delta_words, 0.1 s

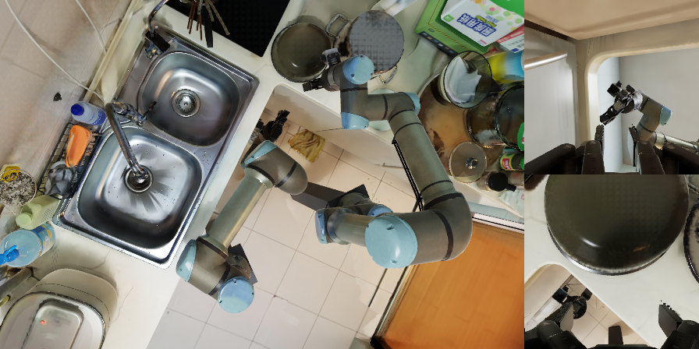R 439 1257 216, -1 100 5, 96 0 27, 87. L 376 1480 123, 16 -91 37, -36 -41 -84, 27. Camera 1553, 19 98 -7, 98 -19 0

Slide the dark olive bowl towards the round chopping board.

R right 1 up 48 near 3 tipaway 0 open 1 L tipaway 0 close 1
